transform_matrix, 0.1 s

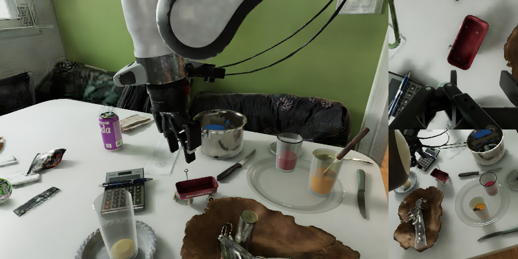R 617 288 150, -2 -15 -99, -100 2 2, 58. Camera 229 557 428, 71 -56 -43, -63 -78 -3
matrix: -0.017 -1.000 -0.021 0.617 -0.989 0.020 -0.147 0.288 0.147 0.018 -0.989 0.150; gripper: 0.058

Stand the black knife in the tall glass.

matrix: 0.024 -1.000 0.005 0.622 -0.986 -0.025 -0.165 0.248 0.165 -0.001 -0.986 0.143
